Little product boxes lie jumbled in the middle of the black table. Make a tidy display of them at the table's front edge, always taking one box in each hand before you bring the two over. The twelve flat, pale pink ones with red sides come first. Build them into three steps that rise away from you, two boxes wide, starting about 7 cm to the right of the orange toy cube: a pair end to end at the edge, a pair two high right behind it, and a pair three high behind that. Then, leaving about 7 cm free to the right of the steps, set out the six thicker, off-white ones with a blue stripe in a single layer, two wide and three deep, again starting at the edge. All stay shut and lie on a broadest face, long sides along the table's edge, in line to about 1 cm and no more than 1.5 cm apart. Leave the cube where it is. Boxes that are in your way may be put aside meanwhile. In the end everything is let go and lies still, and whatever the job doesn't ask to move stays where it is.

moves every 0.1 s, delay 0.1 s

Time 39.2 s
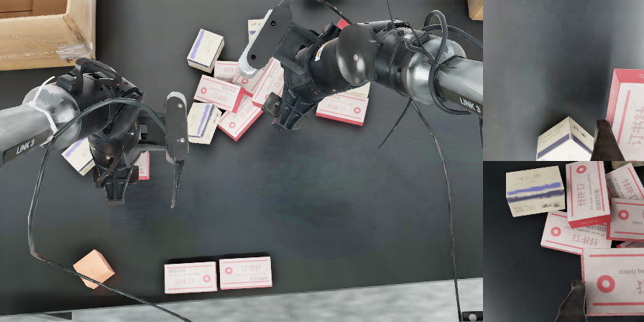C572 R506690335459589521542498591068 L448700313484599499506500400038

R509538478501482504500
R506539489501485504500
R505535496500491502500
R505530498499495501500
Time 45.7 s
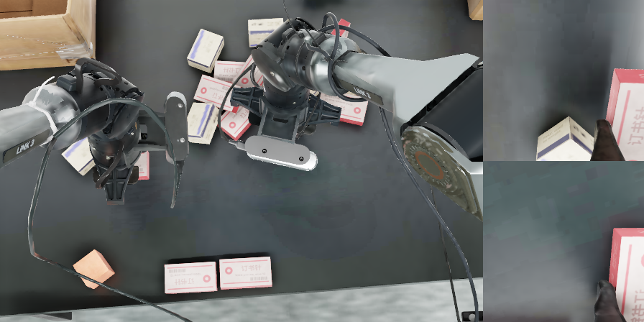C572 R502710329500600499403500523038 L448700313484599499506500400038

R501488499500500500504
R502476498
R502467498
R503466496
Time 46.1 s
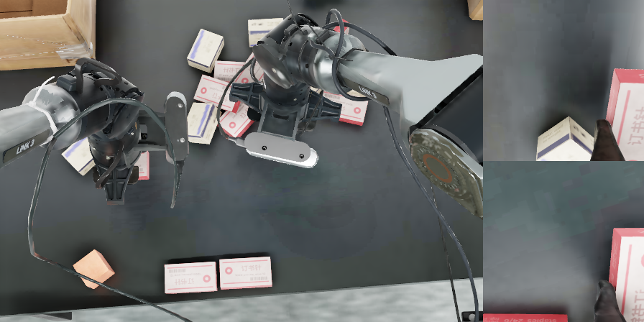C572 R501704330498600501403498523038 L448700313484599499506500400038

R502470497
R501473498
R499482499
R499490499
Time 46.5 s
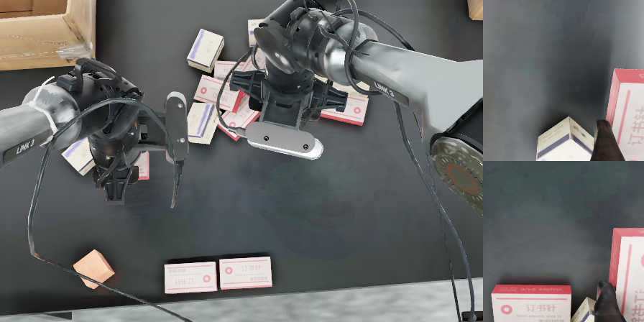C572 R502695329499600501403499523038 L448700313484599499506500400038

R499496499
R499497500
R499497500
R499498500
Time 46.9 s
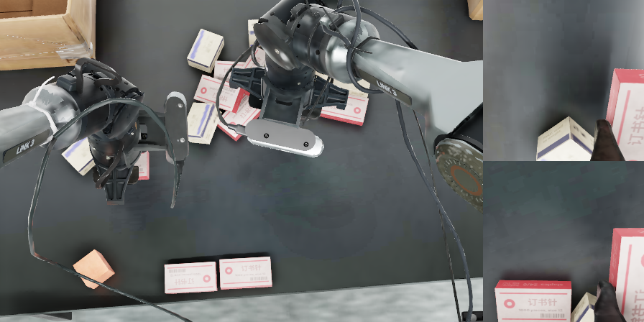C572 R502695329499600500403499523038 L448700313484599499506500400038

hold
hold
hold
hold
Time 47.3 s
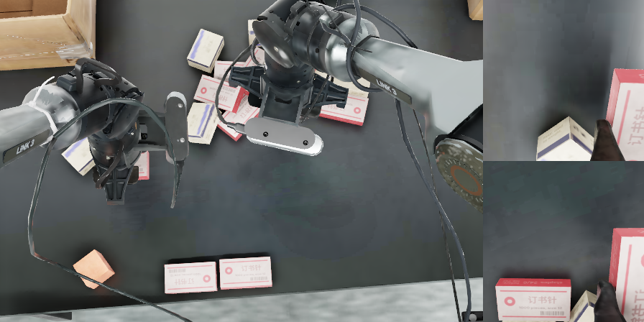C572 R502694329500600500403500523038 L448700313484599499506500400038

R507500501499506500500
R515500502499511500500
R522500502499519500500 L507499493
R527501502499525500500 L513498486
R523501502500528501500 L524497474499499500500
R517501503501529501500 L532496465
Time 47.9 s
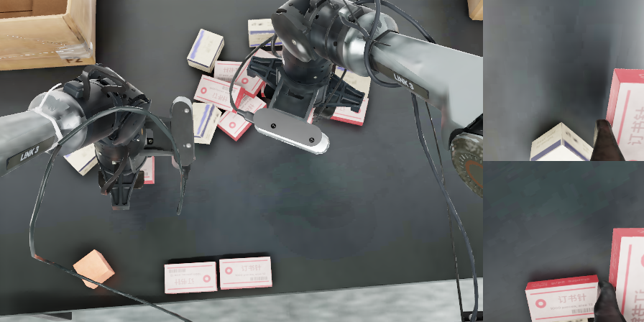C572 R510694331501600498411502545038 L452700309484599499505500400038

R509500503501525502500 L537496458
R505500503501521502500 L540495455
R503501503500513501500 L534497460
R502502502500507501500 L528500465499497500500
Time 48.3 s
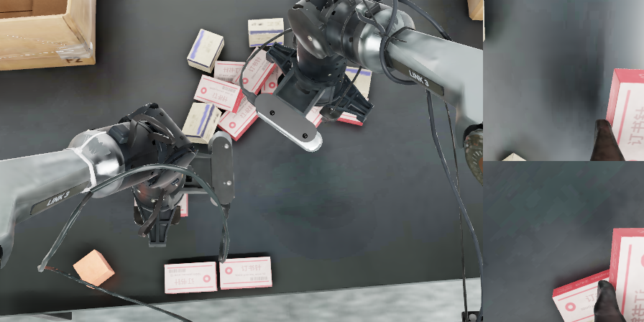C572 R512693332501600499423501564038 L465698296483599499504500400038

R501501501501503501500 L518505474499497500500
R500502502 L511509480
R500502502 L504513487
L500515492
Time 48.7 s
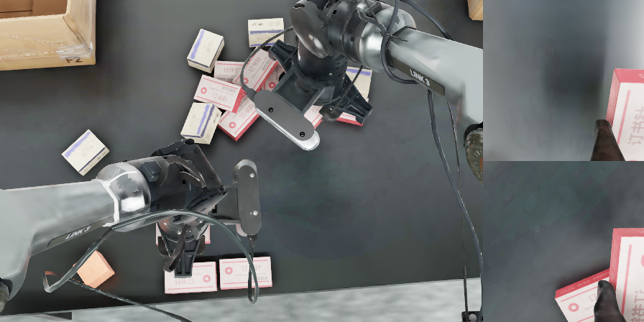C572 R512693332500600499424501565038 L469699289483598499505500400038

L500512496
L501508498
L501506498
L501505498
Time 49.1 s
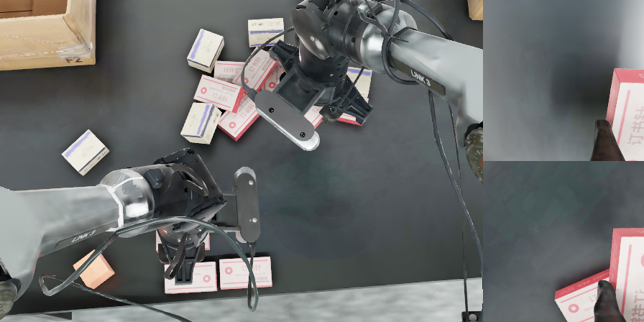C572 R512694332500600499425500566038 L468701288483599499506500400038

L501505498
L501505499
L501504499
L501502499
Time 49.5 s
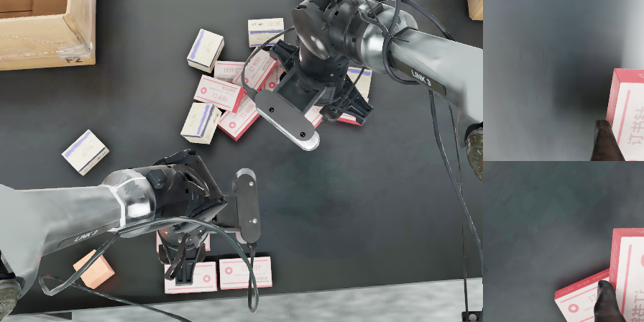C572 R512694332500600500425500566038 L469702288483599498506499400038

hold
hold
hold
L499507501500501500500
L499514502
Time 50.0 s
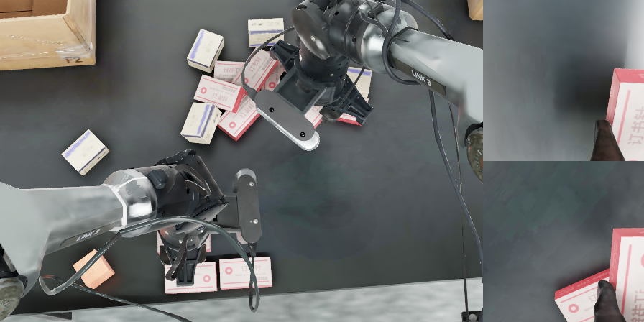C572 R512694332500600500425500566038 L469703288483599498506499400038

L499517502
L499516502
L499513503
L499511503
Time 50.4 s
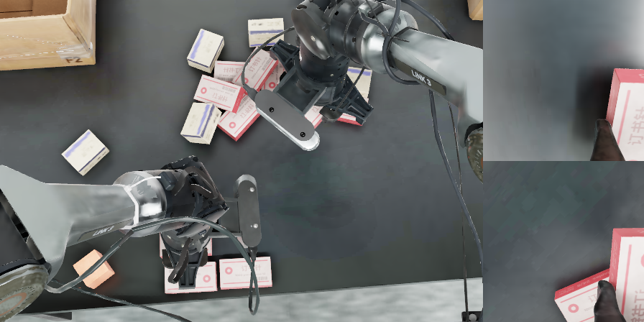C572 R512694332500600500425500566038 L469708287483599497506498400038

L499507502
L499503501
L499500501500500500514
L499500502
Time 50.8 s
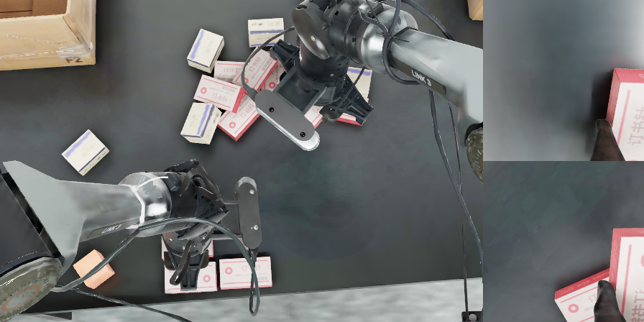C572 R512694332500600500425500566038 L469710287484599497507498400042

L499500502500501500496
L499500502501501500491
R508501493499503500500 L501487502
R515502486499506500500 L504475502500500499500
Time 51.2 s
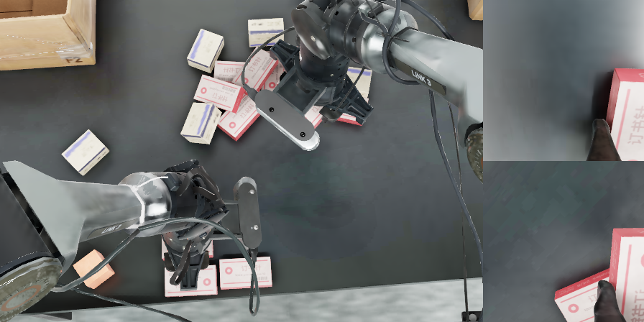C572 R512694332500600499425500566038 L469710287484599497507498400041

R527504472499513500500 L492472509500497498500
R534505462500519500500 L480473516501494498500
R518506448500529501500 L465477530502488494540
R498506439500536501500 L453480538502483492540
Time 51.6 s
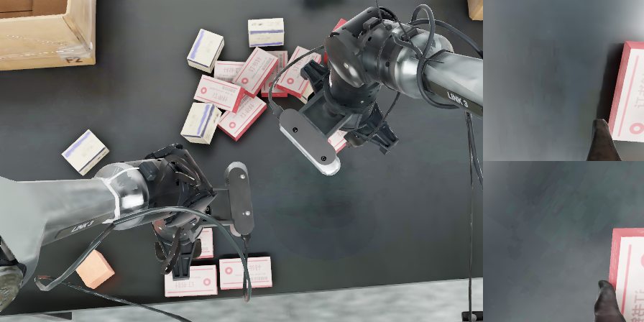C572 R523695320500600498440502580038 L464702292487599498514500401055

R468505443500535501500 L451478549502476488531
R447504451500530501500 L455476556502471485512
R441503464500523501500 L475472563501466482500
R442503472500518501500 L494469569500462479500
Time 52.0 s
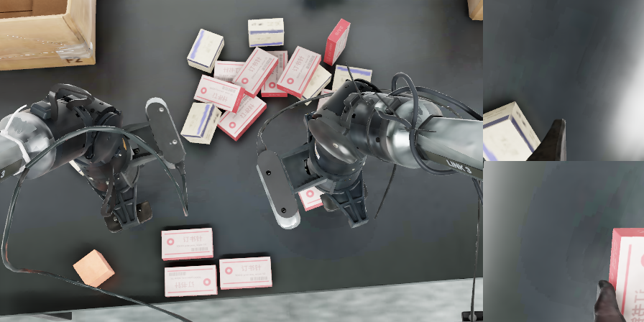C572 R514696305500600498468501595038 L449698306499600496541497409086

R450504479500513500500 L523469565497463480500
R456504483500511500500 L542472558493466481500
R465505485500508499500 L554476547492471484500
R470505486500507499500 L557479539492475486500
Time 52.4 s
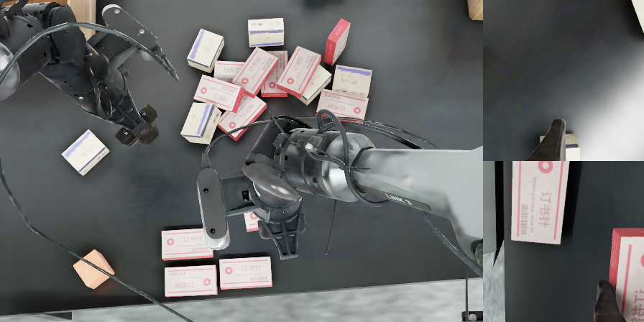C572 R497697297497600500486500599038 L457688330523597499574482435086

R476508488499505499500 L553484530493482489500
R481510489500504498500 L548488524494486491500
R490513492 L537497517496490494500
R496514494 L529505512497493496500
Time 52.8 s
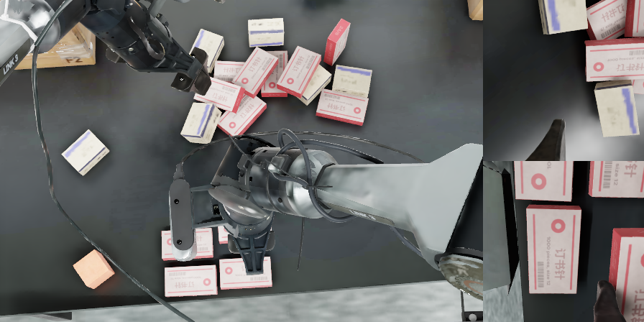C572 R491700293498600499492501600038 L473686339533594498582471451086

R499510498 L517504507499496497500
R499506500 L510500505
R500505500 L506495505
R500504500 L505494505
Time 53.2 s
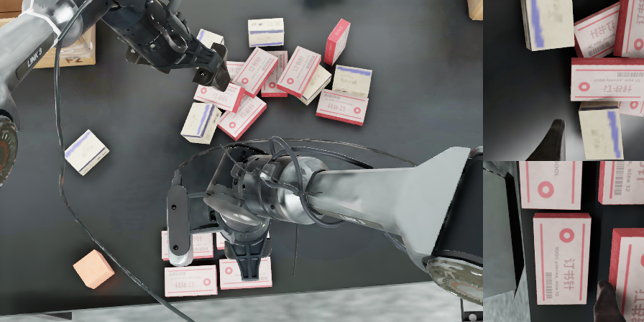C572 R490701293498600499493501600038 L476688340534594497583468454086

R500504500 L504494505
R500504500 L504494505
R500503500 L504495504
L503497502
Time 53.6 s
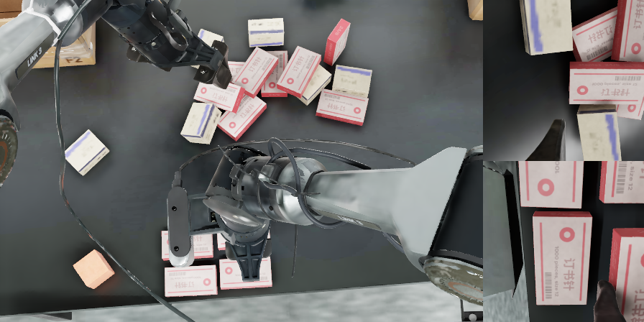C572 R491702293499600499492501600038 L476688340535594498583468454086

L502498501
hold
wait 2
L501515498499501501500
L502531495498502501500
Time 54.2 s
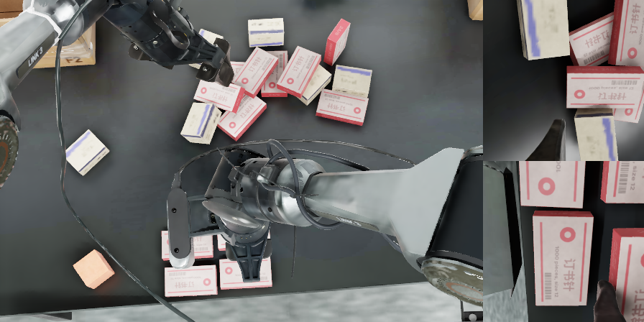C572 R491702293500600500491500600038 L477688341535594498583468454086

L505543495497502501500
L506550493497502501500
L507543493
L507535494
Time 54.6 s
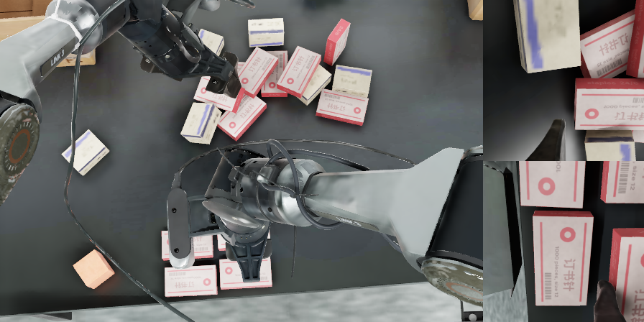C572 R491702293500600500491500600038 L480701341535594497583467455086

R499507500 L505526495
R499514500 L503521495
R499517500 L502511497500501501500
R500517500 L501503499501500500500
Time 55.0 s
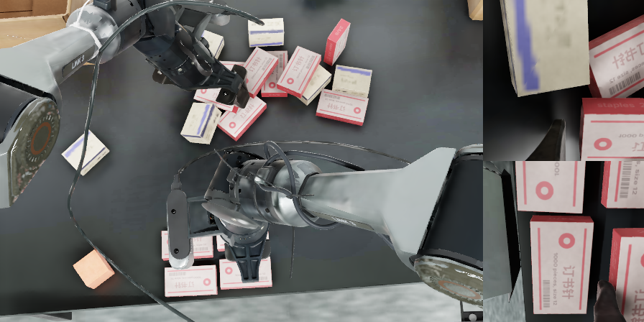C572 R490705293499600500491500600038 L482706341535594497583468455086

R502515499
R503513499 L499501498
R503508499 L498501497499501501494
R503505499 L498502497499501501494
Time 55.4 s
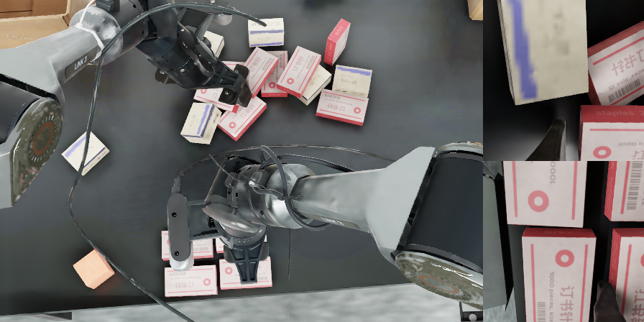C572 R490709293499600500491500600038 L482706341535594498583468455085

R503502499499501500514 L498501496499501501491
R503502499 L498501496499501501493
R504501498499500500496 L498501497499501501487
R504501498499500499491 L498502497499501501487
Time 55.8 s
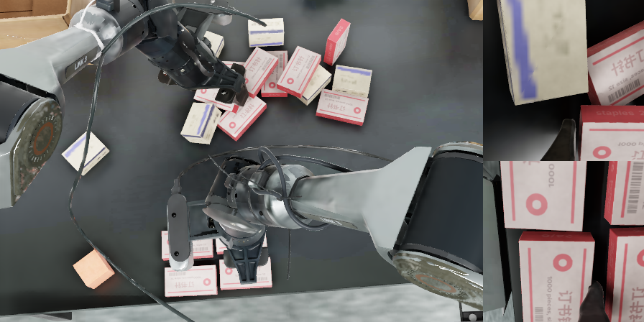C572 R489709293498600500491500600048 L482706341535594498583468455072

R501488497499501500500 L499501498500501501487
R498474498499502501500 L499501498500501500487
R510471507500498500512 L499501498500501500494
R522473516501495499512 L499501498500500500494
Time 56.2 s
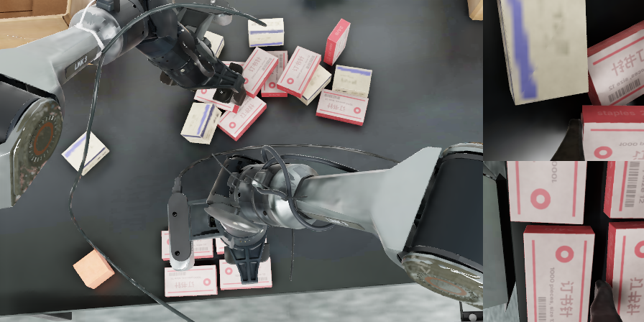C572 R490705293498600500491500600047 L482706341535594498583468455068

R537477529503487498506 L498488498500501501494
R549481537504481497500 L498475498500502501504
R554479547506473496500 L493468495499500501500
R555476553507468495500 L490465494499497500500
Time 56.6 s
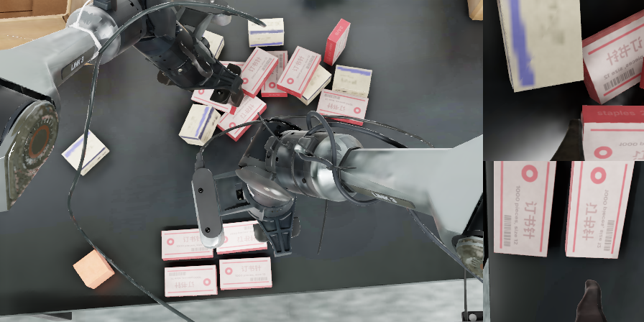C572 R500698302498600503478497598052 L481703340534594497583469453068

R546471560508463494500 L476477480495485504500
R539469564509459492500 L463490466491475508500
R520466568509458491500 L452499460489469510500
R504463571510458491500 L450502463490469511500
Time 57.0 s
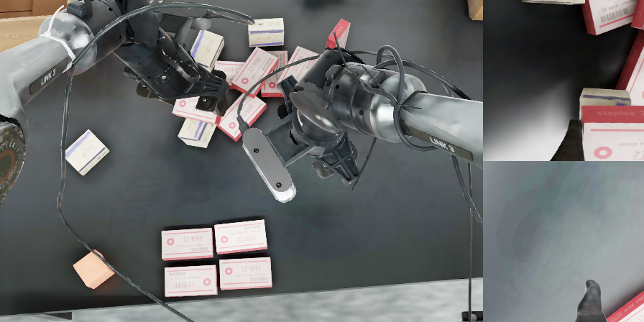C572 R512689324499599512437490577052 L472697328527596493592472472068

R492469564508465492500 L457500478494475508500
R488477555506471492500 L465499488497481506500
R490493538503481493500 L479498498500489503500
R494505526501487494500 L490497503502494501500
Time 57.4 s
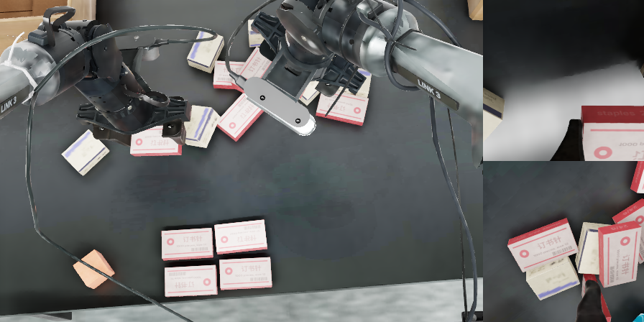C572 R507681341499598521416488552052 L461697320520598491598479494068

R499507513500493496500 L497497506502496500500
R502504507500497497500 L499497506502497499500
R504499504 L499497506502498499500
R503497504 L499497506502498499500
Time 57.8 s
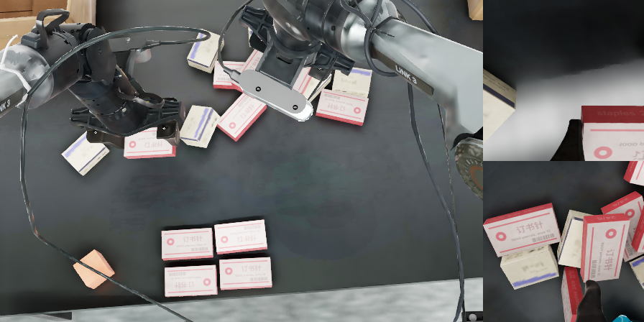C572 R505684345500598521411491545052 L460697320520598492598480496068

R503497503 L500498505
R503497503 L500498504
R503498502 L501499502
R503499501
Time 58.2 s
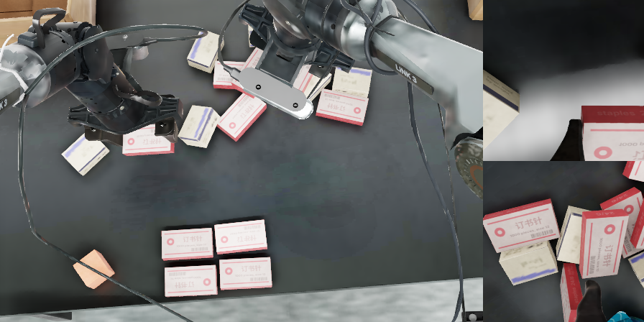C572 R505683345501598522411491545052 L459697321520598493598480497068

hold
hold
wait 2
R501513500496500499500
R503525501493501497500
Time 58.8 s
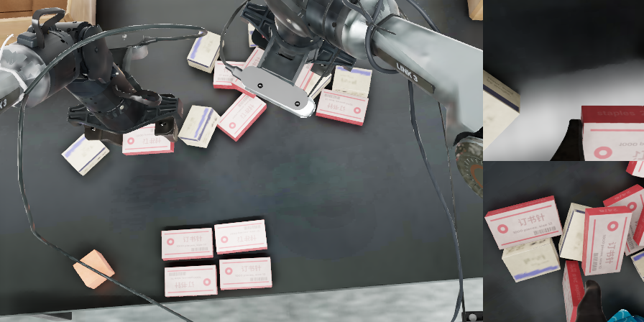C572 R506683346502598521411492545052 L459697321520598493598480497068

R504537502491501496500
R504542503491501496500
R502537503494501499500
R500531503497502501500
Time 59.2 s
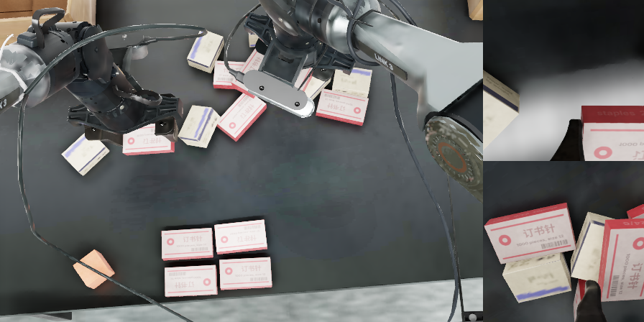C572 R508697347508599512411502545052 L459697321520598493598480498068

R499522504500501502500
R498517505502500502500
R497509504
R497505503
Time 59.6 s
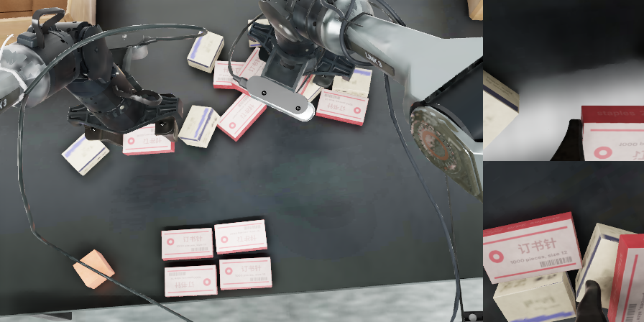C572 R508702348508599512411502546052 L459697321520598493598480498068

R498502502
R497500502
R497500502501500501494
R498500501501500501494
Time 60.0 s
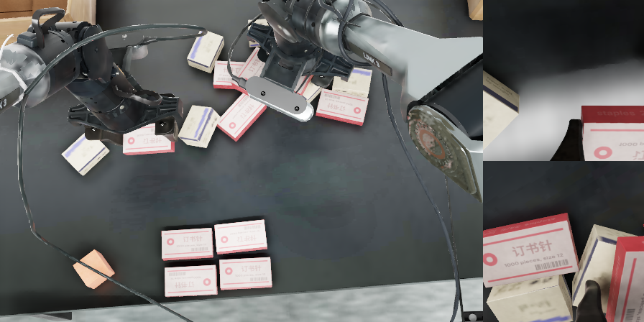C572 R508703349508599512411501546050 L459697321520598493598480498068

R498500501501500501494
R498500501
R498500500501500501487
R499501500501500501487
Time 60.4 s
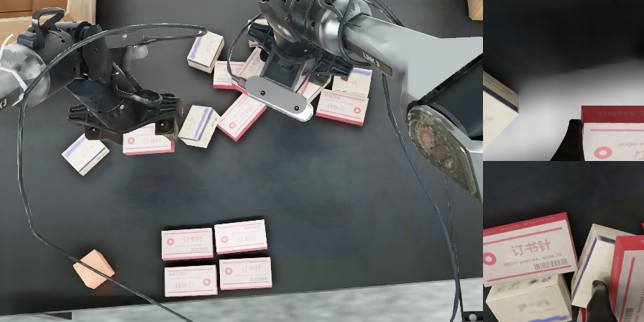C572 R508703349507599512411501546039 L459697321520598493598480498068

R499501499500500501487
R500501499500500500487
R500501499500500500494
R500500499500500500494
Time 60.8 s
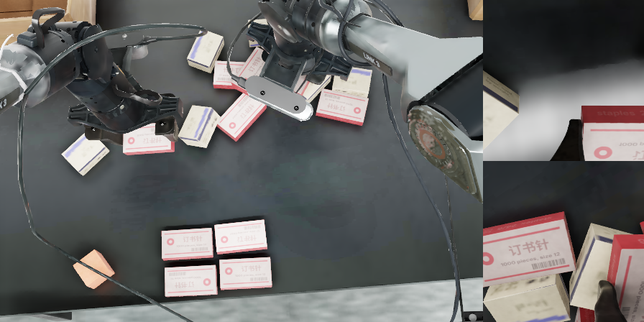C572 R508703349507599513411501545037 L459697321520598493598480498068

R499489497500501501494
R499477495499501501504
R499467496
R499462497
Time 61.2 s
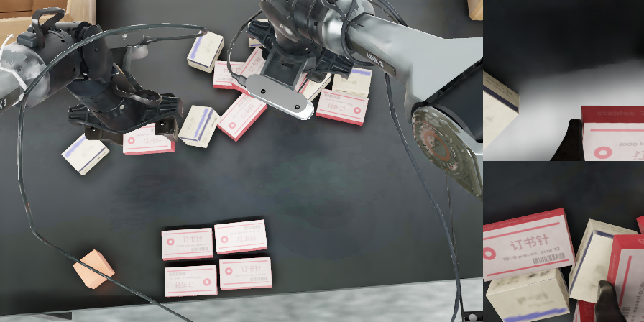C572 R508700349507599514411500546038 L459697321520598493598480498068

R499465499499499500500
R499468500
R499478499
R499486499
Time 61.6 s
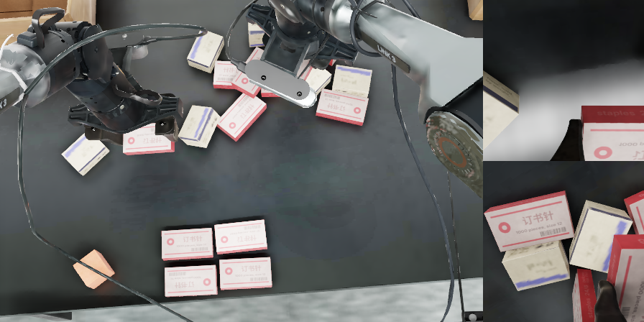C572 R508691349507599514411500545038 L459697321520598493598480498068

R499492499
R499493499
R499493499
R498493499
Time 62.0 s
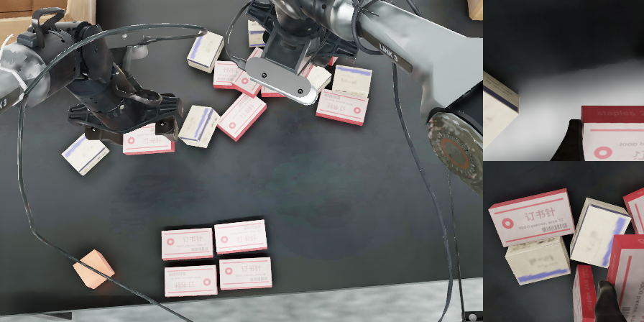C572 R508689349507599513411500545038 L459697321520598493598480498068

R499494500
R499496500
R500498500
hold
